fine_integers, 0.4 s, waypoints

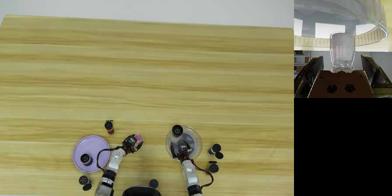R 334 -170 65, 86 23 -46, -25 97 0, 61. L 349 39 53, 68 -55 -48, 62 78 -1, 49. Camera 21 -2 1218, 44 0 -90, 5 -100 2
33414,-16963,6512,-2647,20353,1580,6121,34888,3916,5253,6884,19886,-4237,4892

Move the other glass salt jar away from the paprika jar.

33415,-16966,6513,-2665,20343,1592,6131,35001,3874,5388,6805,19887,-4193,6115
